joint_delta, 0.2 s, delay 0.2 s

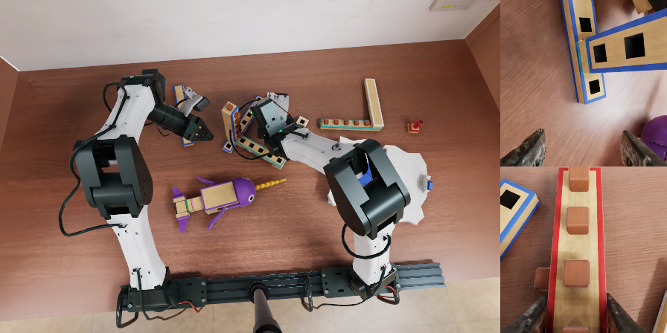R joints 27 122 75 -7 25 28, 476 -75 30, 66 -13 -74, -14 -99 4, 31. L joints 0 133 108 -72 42 41, 425 140 74, -9 -67 -73, -58 -56 59, 46. Camera 72 31 786, 32 -2 -95, -7 -100 0

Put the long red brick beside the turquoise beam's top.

R463385478395465153469 L500406379626527452501
